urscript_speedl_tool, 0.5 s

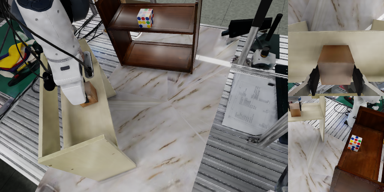R -291 473 333, -15 99 -4, 29 0 -96, 57. Camera 771, -15 84 53, 98 18 0

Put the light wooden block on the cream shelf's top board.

speedl(in_tool([0.018, -0.003, -0.011, 0.01, 0.04, 0.03]), a=5)
rq_move(0)
